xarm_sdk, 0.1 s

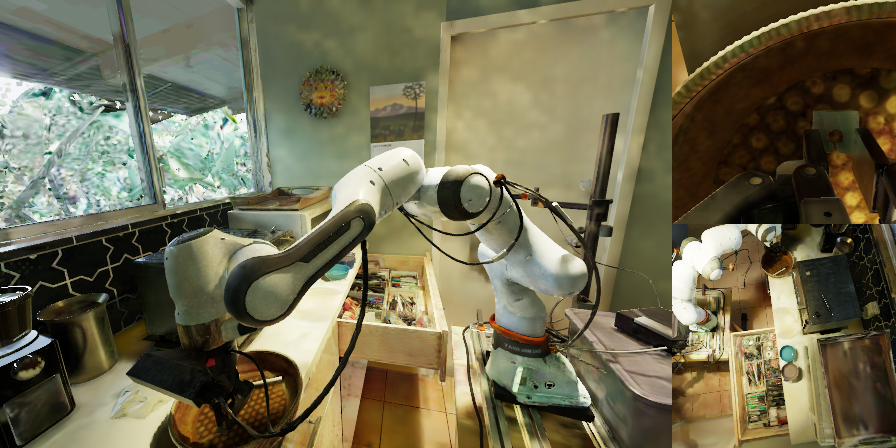R 547 474 54, -3 -1 -100, 100 -3 -3, 20. Camera 202 768 495, 36 -91 -21, -93 -36 -4
arm.set_servo_cartesian([546.9, 473.6, 54.3, -178.1, 0.7, 88.1])
arm.set_gripper_position(189)

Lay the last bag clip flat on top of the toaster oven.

arm.set_servo_cartesian([555.5, 452.9, 141.9, -180.4, 4.1, 107.9])
arm.set_gripper_position(1)
